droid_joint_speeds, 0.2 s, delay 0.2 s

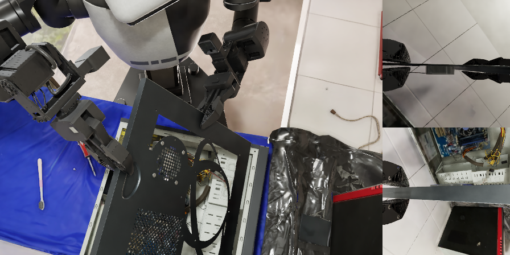R joints -97 -66 59 -135 -2 14 76, 432 -103 546, 58 41 -71, 30 70 65, 18. L joints 47 21 -2 -148 -26 -17 -6, 321 77 407, 79 -55 25, -30 -72 -63, 5. Camera 579 4 1202, -31 5 -95, 18 98 0

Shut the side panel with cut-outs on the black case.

[0.02, -0.08, -0.02, -0.03, -0.03, -0.05, -0.02, 1.00, 0.01, 0.04, -0.06, -0.02, -0.06, 0.03, 0.05, 1.00]
